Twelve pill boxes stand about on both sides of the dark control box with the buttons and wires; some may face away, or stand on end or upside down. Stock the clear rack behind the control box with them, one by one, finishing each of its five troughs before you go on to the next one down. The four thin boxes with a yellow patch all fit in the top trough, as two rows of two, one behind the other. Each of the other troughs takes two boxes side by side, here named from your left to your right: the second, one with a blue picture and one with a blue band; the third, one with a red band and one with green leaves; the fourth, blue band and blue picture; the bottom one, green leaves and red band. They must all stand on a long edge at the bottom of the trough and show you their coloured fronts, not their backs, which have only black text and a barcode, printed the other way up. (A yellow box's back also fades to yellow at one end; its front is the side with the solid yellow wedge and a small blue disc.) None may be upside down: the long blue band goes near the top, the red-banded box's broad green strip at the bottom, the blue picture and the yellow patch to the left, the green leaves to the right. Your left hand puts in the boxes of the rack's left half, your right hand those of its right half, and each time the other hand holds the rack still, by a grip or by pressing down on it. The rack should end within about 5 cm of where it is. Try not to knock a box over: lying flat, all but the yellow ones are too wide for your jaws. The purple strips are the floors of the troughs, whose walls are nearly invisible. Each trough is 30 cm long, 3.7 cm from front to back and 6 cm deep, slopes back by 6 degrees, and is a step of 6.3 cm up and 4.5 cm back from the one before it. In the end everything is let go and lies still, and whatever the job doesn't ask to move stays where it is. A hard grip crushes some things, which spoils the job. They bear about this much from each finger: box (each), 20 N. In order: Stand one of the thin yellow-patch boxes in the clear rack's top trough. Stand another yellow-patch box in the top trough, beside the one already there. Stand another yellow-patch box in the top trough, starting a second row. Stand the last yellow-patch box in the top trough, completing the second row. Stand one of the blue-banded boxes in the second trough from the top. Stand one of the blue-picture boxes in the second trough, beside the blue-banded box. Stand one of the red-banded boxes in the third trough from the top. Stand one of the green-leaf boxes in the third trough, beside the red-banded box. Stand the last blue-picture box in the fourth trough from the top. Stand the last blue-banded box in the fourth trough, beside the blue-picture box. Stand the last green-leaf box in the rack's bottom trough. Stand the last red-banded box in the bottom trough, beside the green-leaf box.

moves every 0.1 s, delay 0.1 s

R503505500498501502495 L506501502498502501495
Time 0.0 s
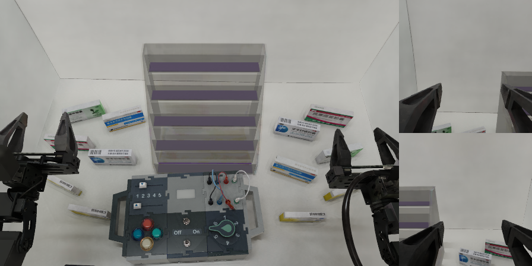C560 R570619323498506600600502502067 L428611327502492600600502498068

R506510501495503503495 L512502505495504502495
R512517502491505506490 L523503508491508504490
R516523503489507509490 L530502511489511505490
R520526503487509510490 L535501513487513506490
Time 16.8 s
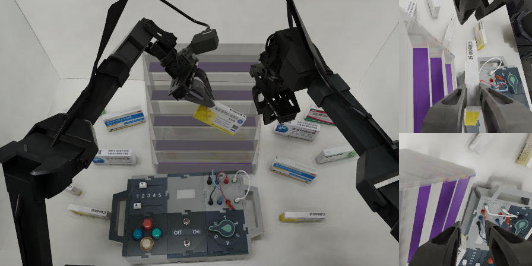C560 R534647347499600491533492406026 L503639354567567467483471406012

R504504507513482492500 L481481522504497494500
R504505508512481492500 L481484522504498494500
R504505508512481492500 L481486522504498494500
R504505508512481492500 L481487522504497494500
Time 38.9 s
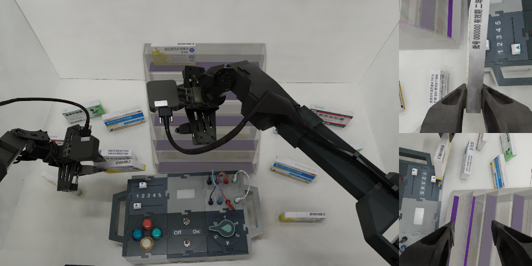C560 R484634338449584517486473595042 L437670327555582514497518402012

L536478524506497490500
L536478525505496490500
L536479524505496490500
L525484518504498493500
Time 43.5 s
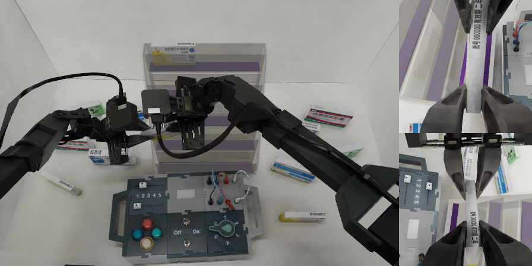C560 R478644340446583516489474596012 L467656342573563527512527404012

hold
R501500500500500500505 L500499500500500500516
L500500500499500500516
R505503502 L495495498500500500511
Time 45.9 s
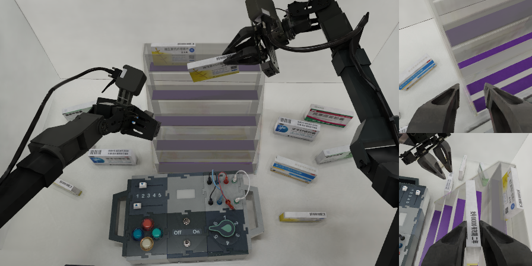C560 R511621370417555499489486598012 L464652353526575560590504456026

R527475523500503510500 L499504515502485501500
R519481515501502507500 L500503511502492502500
R517485514501502506500 L499503510502493502500
R514487514501503506500 L499503510502491501500
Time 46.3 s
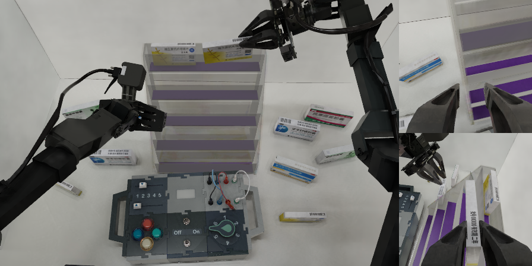C560 R520615378411546501494485599012 L463653357514575565597502477026

R514488514501503505500 L500503510502491501500
R514488512502503504500 L501503508502494502500
R512492510502502504500 L500503507502495502500
R509493508502502503500 L500503506502496502500
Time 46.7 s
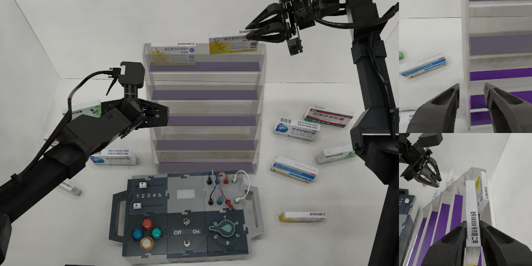C560 R523614382409541503497485599012 L463655359507574567599501490026

R507495507501502502500 L500502506502497502500
R507495507501502502500 L500502506501497502500
R507494507501502502500 L501502506501497501500
R507495507501502502500 L501502506502497501500
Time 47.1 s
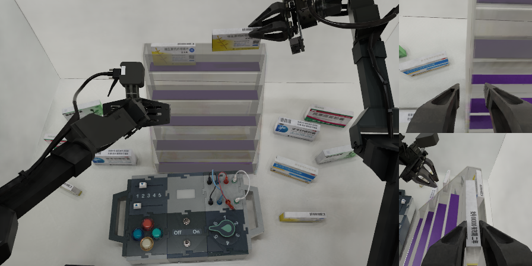C560 R525615384408539505498484599012 L463655360502574568600500496026

R507494506502502502500 L501502505
R505493503 L501501504
R504492501 L501500503
R502492500 L501500503
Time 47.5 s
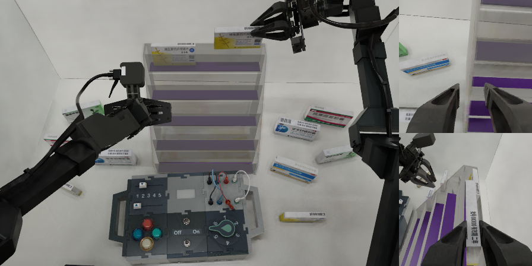C560 R526616386408538506500484599012 L463656361500573568600500500026

R502492500 L501499502
R502492500 L501500502
R503492500
R503493500
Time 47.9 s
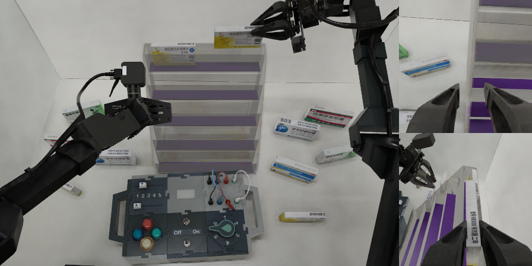C560 R526615386408538506500484599012 L463656362500573569600501499026

R501494499
R500496499
R500496499
R500496499
R500497499
R500497499
R500497499
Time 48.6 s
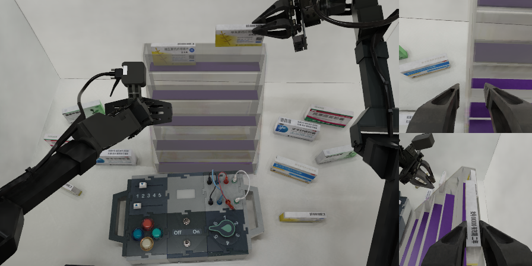C560 R527614386408538507501483599012 L463656362500572569600501498026

R500498499
hold
hold
hold
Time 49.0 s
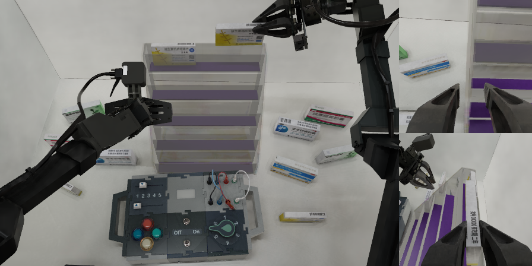C560 R527613386408537507501483598012 L463656362500572569600501498026

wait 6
L500504504
L501507508501500499500
L501512512
L499513512
L497510510
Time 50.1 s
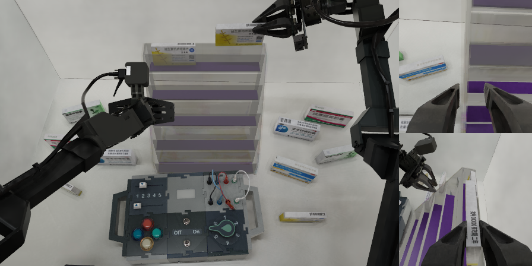C560 R527614386408537507501483598012 L465658364502572570600500497026

L495508509500499500495
L494508509500498500495
L493507508500498500495
L495506507
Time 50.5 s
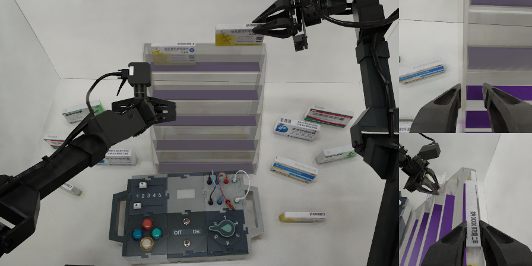C560 R527614386408538507501483599012 L465661366502572570600500497023

L495506507
L495505505500499499495
L495503504500499500495
L496501502500499500490
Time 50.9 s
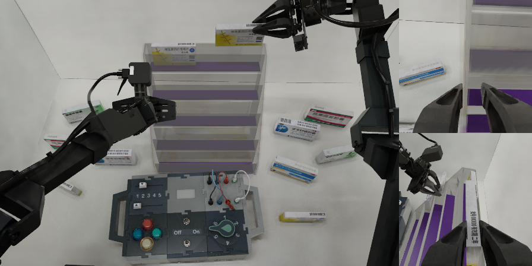C560 R527614386408538507501483599012 L465662368502572570600500497018

L497501501499499500492
L498501501499499499493
L499501501500499500495
L500501500500500500495
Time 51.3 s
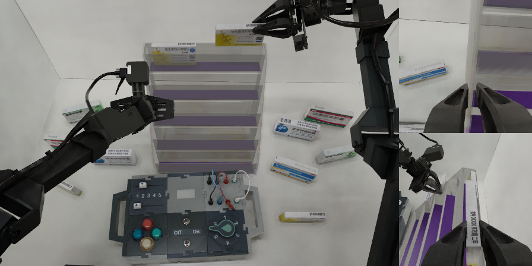C560 R527614386408538507501483599012 L464663369501572569600500499006

hold
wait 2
L501503498500501500505
L501506498
L501505498
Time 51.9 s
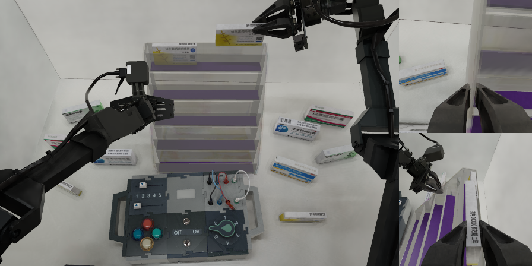C560 R527614386408538507501483599012 L464663369501572570600500499004

L500505497
L499505496
L498505496
L499505496
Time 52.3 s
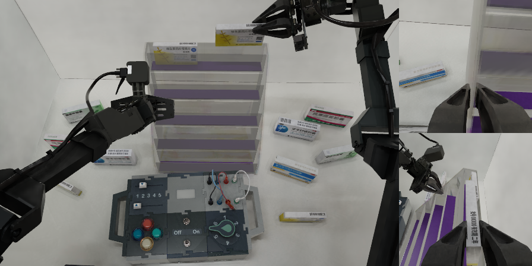C560 R527614386408538507501483599012 L464663369501571570600500498004

L499505496
L498505496
L498505496
L498505496
L499505496
R500506503497500500500 L499505496
R500511505495501501500 L499505496
R501520509492502501500 L499505496
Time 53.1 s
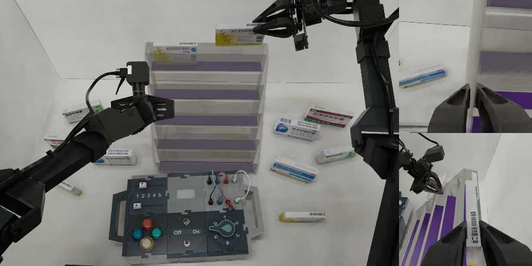C560 R527613386408538507501484599012 L464663369502571571600500498004

R501526511491502502500 L499505496
R501528512492502502500 L499505496
R501525509495501501500 L499505496
R501519507496500500500 L499505496
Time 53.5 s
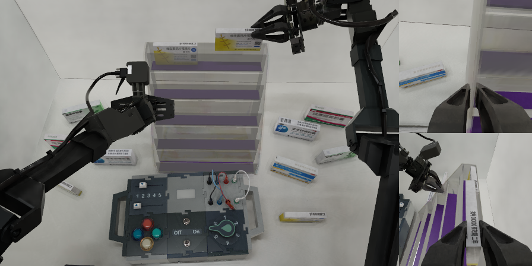C560 R527620388407536505502491600012 L464663369502571571600500498004

R500518506 L499505496
R500518505 L499505496
R500516505498501500500 L499505496
R500517505497501500500 L498505496
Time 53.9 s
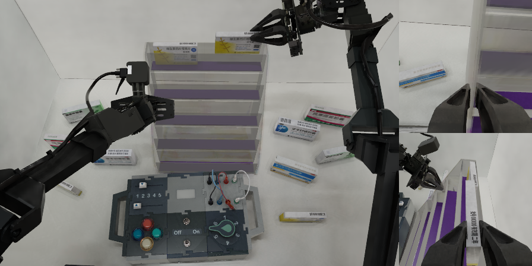C560 R527623390407536505502493600012 L464663369502571571600500498004

R500518505497500500500 L499505496
R500520505497500500500 L499505496
R500518505 L498505496
R500513503 L499505496
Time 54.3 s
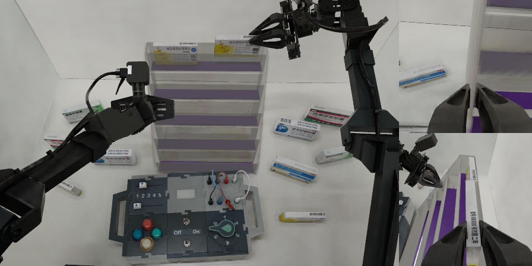C560 R527626390407536504502495600012 L464663369502571571600500498004

R500511503 L499505496
R500510503 L499505496
R500509502 L499505496
R500509502 L499505496
R500509502 L499505496
R500508502 L498505496
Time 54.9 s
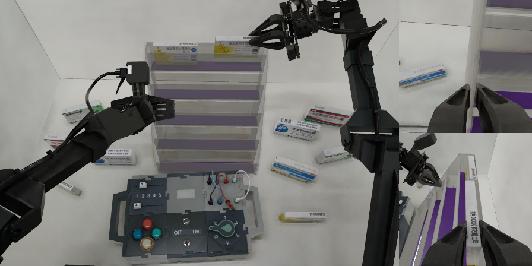C560 R527627391407536504503495600012 L464663369502571571600500498004

R500506501 L499505496
R500503501 L499505496
L499505496
L499505496
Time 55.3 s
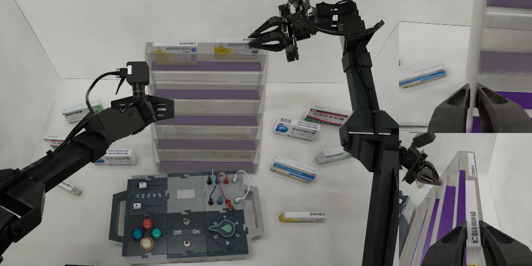C560 R527629391407536504503496600012 L464663369502571571600500498004

L499505496
L499505496
R500499500500500500514 L499505496
R500499500500500500509 L499505496
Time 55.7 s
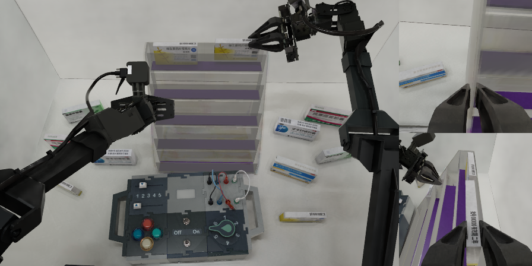C560 R527629391407536504503496600013 L464663369502571571600500498004

R500498500500500500505 L499505496
R501499500 L499505496
L499505496
L499505496
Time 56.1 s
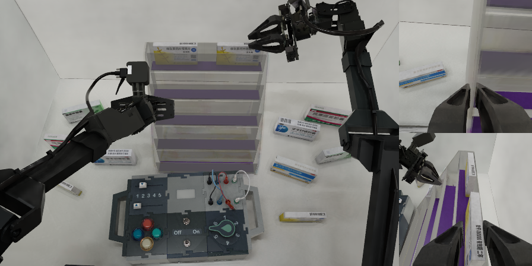C560 R527629391407536504502496600021 L464663369502571571600500498004

R505491495 L499505496
R507483491 L499505496
R511474485501500499522 L499505496
R513469481501501497522 L499505496
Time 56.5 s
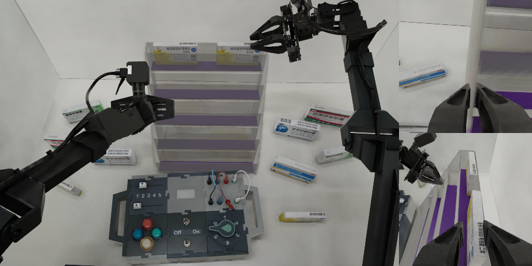C560 R528629391407537503502497600021 L464663369502571571600500498004

R515481475502501493514 L499505496
R515494470502501489500 L499505496
R516506467501500488500 L499502496498499500515
R516511466501500488500 L499500496498499500515
